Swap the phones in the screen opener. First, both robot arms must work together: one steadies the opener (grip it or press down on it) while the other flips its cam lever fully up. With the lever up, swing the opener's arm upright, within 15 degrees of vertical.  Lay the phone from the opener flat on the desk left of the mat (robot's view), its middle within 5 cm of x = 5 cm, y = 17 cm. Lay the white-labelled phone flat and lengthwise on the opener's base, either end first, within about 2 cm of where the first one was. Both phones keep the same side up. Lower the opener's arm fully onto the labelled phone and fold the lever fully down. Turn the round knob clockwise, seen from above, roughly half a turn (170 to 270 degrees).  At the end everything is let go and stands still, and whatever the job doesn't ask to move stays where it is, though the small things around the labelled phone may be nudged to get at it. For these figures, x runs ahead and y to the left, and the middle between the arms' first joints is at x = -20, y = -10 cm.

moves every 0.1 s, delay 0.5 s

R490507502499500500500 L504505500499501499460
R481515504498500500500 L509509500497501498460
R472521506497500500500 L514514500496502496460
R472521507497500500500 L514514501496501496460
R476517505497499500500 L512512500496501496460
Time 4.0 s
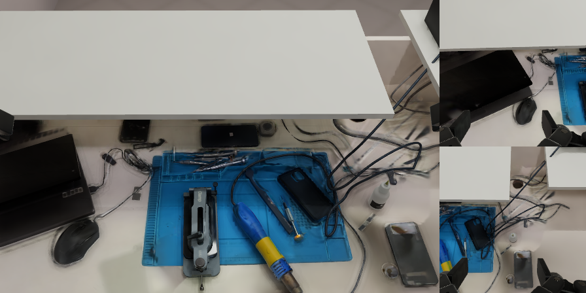C549 R589611359498589545600502501089e579561209 L407614356498589545600502500089e428560209

R476518505497499500500 L513513500496501496460
R474520505497500500500 L516515500495502495460
R470522507497500500500 L518518500495502495461
R481513505 L511511500497501497471
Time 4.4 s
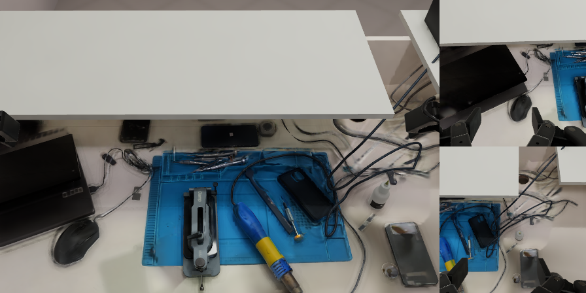C549 R579619360498591542600502501089e580558212 L411619356503592540600498498058e426558211

R482512504498500500500 L512511500497501497480
R477516503497500500500 L516515499496501496490
R468523505496500500500 L522522500494502494500
R479516506 L514514502497501496500
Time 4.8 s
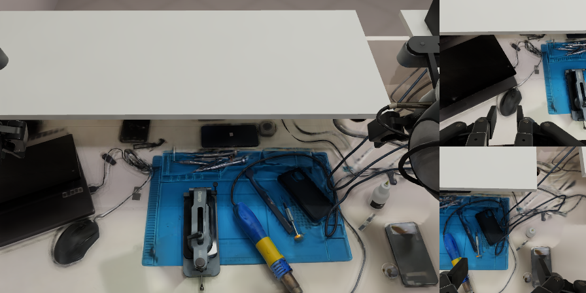C549 R568627362498593537600501502089e581553218 L417625356509594533600492496020e424555214

R481513505497500500500 L514514501497501496500
R476516504496500500500 L518517499495502495500
R469522505496499500500 L524524498493502494500
R479516506 L516515502496501496500
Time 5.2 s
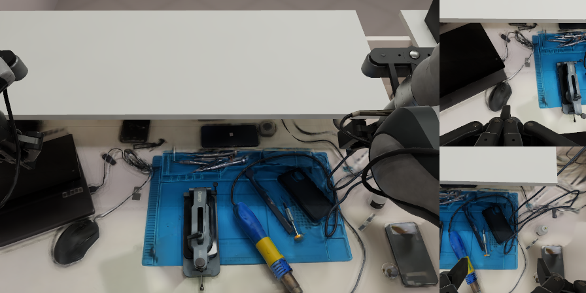C549 R559634363498594534600501502089e580548225 L424632355515595527599486494000e421552218

R481514503498500500500 L516514501497501496500
R476517503497500500500 L520518498495501494500
R468523505496500500500 L525526498494502493500
R479516506 L516517502497501496500
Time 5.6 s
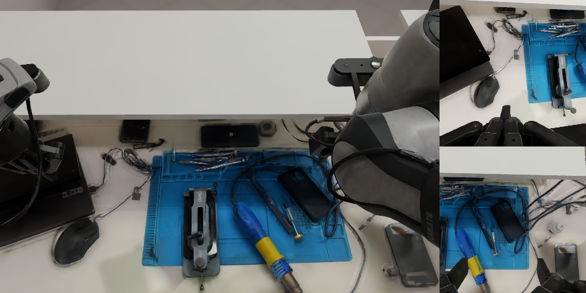C549 R549641365498596529600501503089e579542235 L431639354522596520598479494000e418547224

R481513504498500500500 L516515501497501495500
R476515503497500500500 L520518498495501494500
R469523504496500500500 L525526498494502493500
R478516505 L517517502497501496500
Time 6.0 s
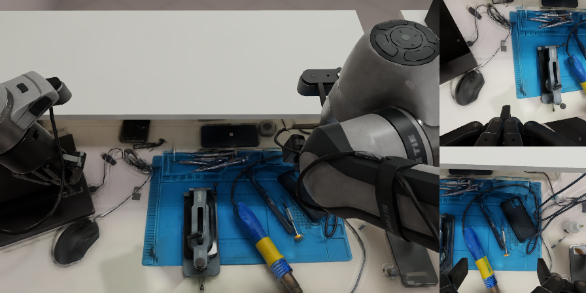C549 R539648366498597525600501503089e576538245 L439647354529595513596472494000e415542233

R482514504499500500500 L516514501497501495500
R478516503498500499500 L518517498496501494500
R469523505497500500500 L523525498494501493500
R479516507 L516517502497501495500e508494530
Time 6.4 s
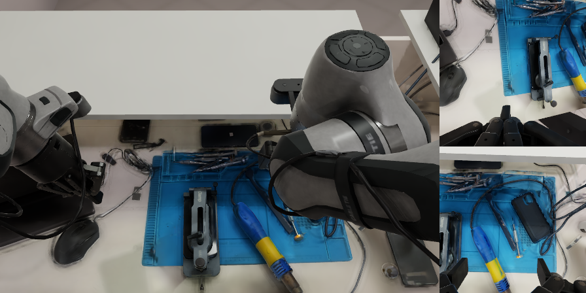C549 R529655368498598521600501503089e573535256 L447655353536593506593465494000e413538243

R482514505499500500500 L516513502497501495500
R478517503498500499500 L517515499497500494500
R469524504 L521522497496501493500
R480517507 L515516501497501495500
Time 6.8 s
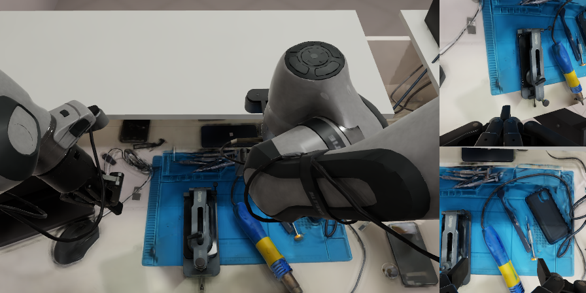C549 R520663369498598518600501504089e569534268 L454663352543590499590457495000e413535255

R482514505499500499500 L514512501497500495500
R477516503498500499500 L516513500497500493500
R469523505497500500500 L519519497497501492500
R482516506 L511513500498501496500
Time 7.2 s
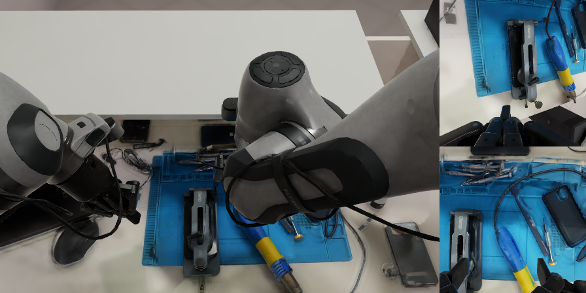C549 R510670370498599515600501504089e565535280 L461670351550587494587450497000e416534267

R485511505499500500500 L510508502498500495500
R483511503499500499500 L510507500497500494500
R479516503498500499500 L510512498497500494500
R485514505498500499500 L509510501498500496500
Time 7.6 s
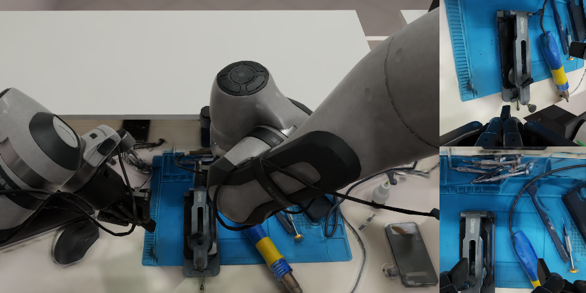C549 R501677371498599513600501504089e562538292 L467677350557582489582443498000e420534278

R493506504 L507503501499500497500
R493504501499500500500 L504503500499500497500
R493506501498500500500 L504503501499500496500
R493507502 L504504501499500496500
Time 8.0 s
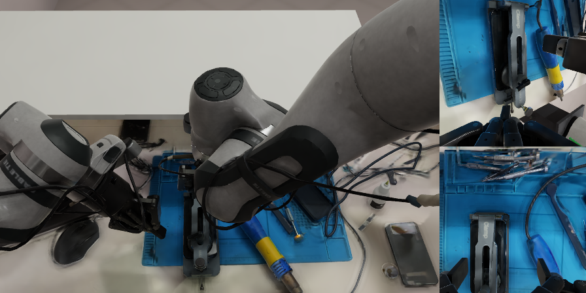C549 R493683373499599510600501504089e560541301 L471681349562577486578437501000e423535286

R493505502 L503504501499500497500
R494504501499499499500 L503503501499500497500
R495505501 L503502500498500497500
R494506503498500499500 L503503501498500497500
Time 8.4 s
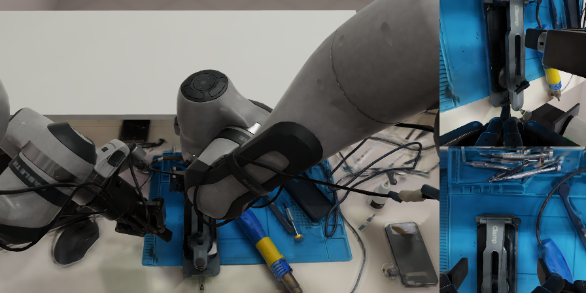C549 R491685374499600509600501504089e558544306 L474682349566574485575434502000e425536291

R496504502 L502502501
R498501501
hold
hold
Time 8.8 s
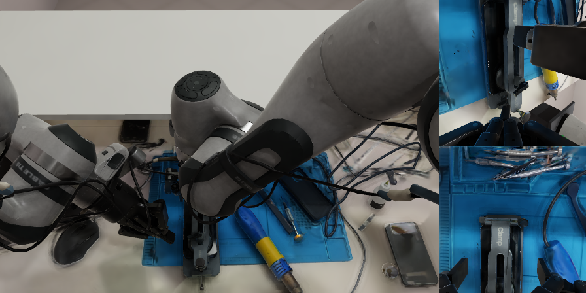C549 R488687374499600507600500505089e556546309 L475683349569571483572431503000e427537294

hold
hold
hold
R500510500500502500500 L502503501
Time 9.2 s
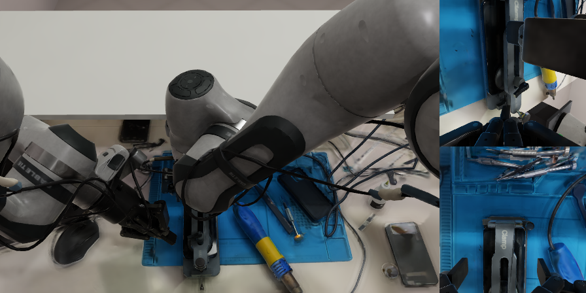C549 R487688375500600506600500505089e555547311 L475684349570570482571430504000e428538296

R499519501500503500500 L503507502
R498529501498501501500 L505511503
R498531503496500501500 L505512503
R499526504496500500500 L505510503500500500500
R498521503497500500500 L504510503
R498514500 L506510503
R499510500499500500500 L509509504
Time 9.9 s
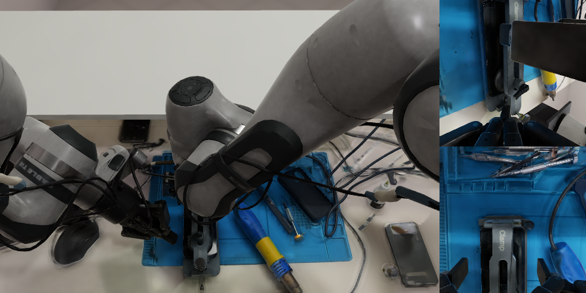C549 R487695374500600504600500502089e554550315 L476686350570569483571429504000e428539298

R499505501499500500460 L510506504
R499502502499500500460 L508504503
R499500501500499500460 L505503502
R499500500500500501460 L504502502
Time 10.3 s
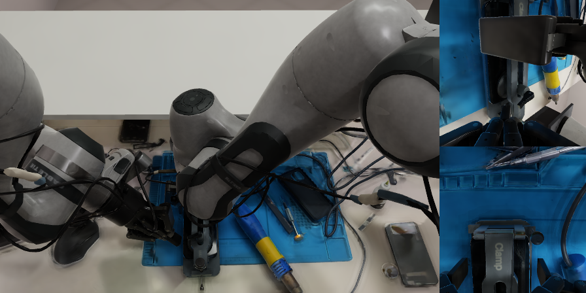C549 R487704375500600500600500502089e552555321 L478690351570569483570429504000e431541302

R499500500500500501460 L503498501
R499500500500500501460 L502494500
L502490500
L502489499
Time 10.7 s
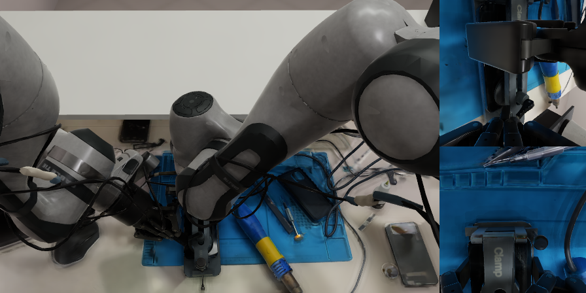C549 R487705375501600499600500502078e552557322 L481691352570569483571429504000e433542304

L503490499
L503491499
L505491500
L506492501
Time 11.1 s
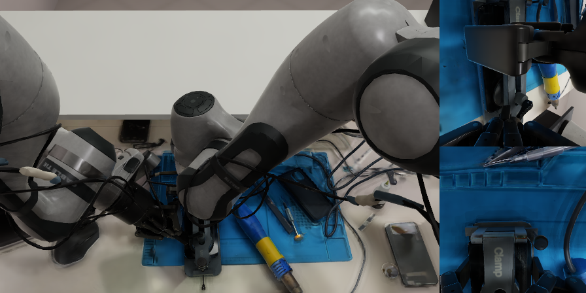C549 R487705375500600499600500502078e552557322 L481689352570569483571429504000e432542303

L506495501
L506497501
L505498500
L504499500
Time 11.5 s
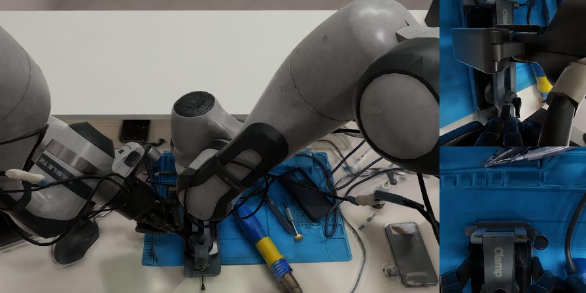C549 R487705375500600499600500502078e552557322 L482685353570569483570429504000e431540300

L504500500
L504500501
L503501501
L502501500
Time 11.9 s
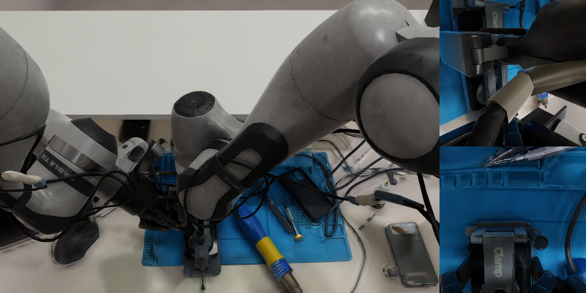C549 R487705375500600499600500502078e552557322 L484683353570569483570429504000e431539299

L497499498
L492496496
R500501500500500500514 L488488495
R500501500500500500511 L487482494
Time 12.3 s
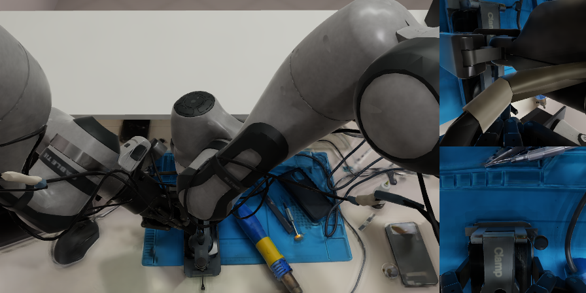C549 R487705375500600499600500502078e552557322 L485683354570569483570429504000e431539298

R500491500502500500511 L492485493500499503540
R501482500503500499505 L495492492500499507540
R503469498505500499500 L500497492500499511540
R504464497505500499500 L502497492500499512537
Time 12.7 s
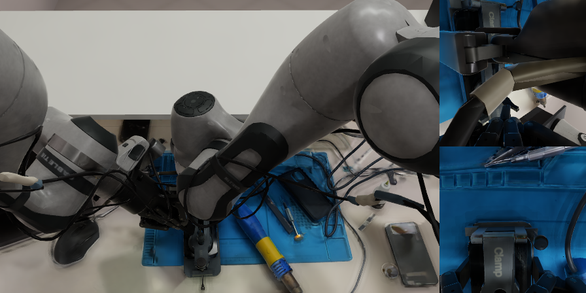C549 R487705375500600499600500502078e552556322 L483681353570569483571429504000e429538295

R505474497503500499500 L502499494500499509528
R512479499503498501500 L502501493500499510519
R519480500503496503500 L503502493501499513510
R530477502505494505460 L506501491502499516500
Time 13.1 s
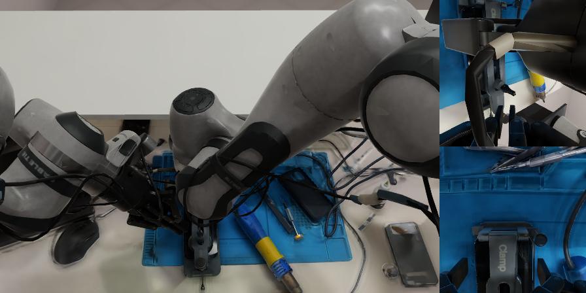C549 R486698376499600503600501502089e553553318 L481676350565574484576435505021e425536287

R533479501505492505460 L506502490502498516500
R533489502505491505460 L504504492502498515500
R535493504506491504460 L506504493503498514500
R522496502504495503460 L504502495503499508500
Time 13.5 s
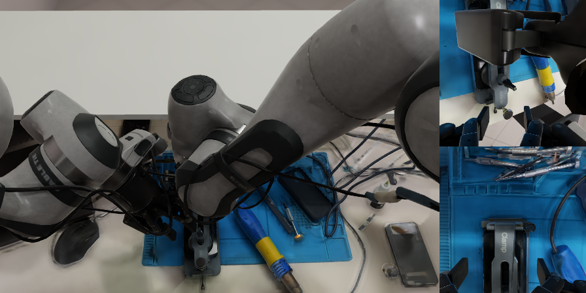C549 R489688376496600508600503505088e557546310 L482676348553584485585447505049e425534281

R523497502505494502463 L503502495503499508500
R527498505507491502473 L502503494503499510500
R527499505506494502483 L504502495503500508500
R524502502507494502493 L504502495504499507500
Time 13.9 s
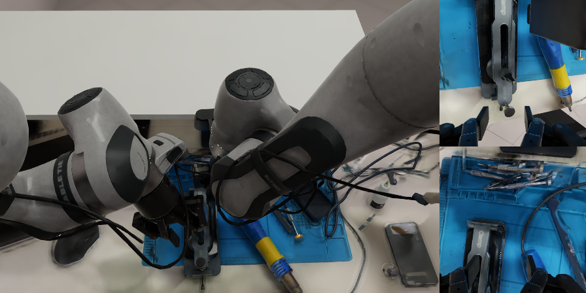C549 R503682378488598516598509518055e563541301 L485677344534593489594466506049e425534277

R519500504508492502500 L500503496504499508500
R525502505508494501500 L503503494504500508500
R520503503507494501500 L503501497503500506500
R510502502507493501500 L500502498503500506500
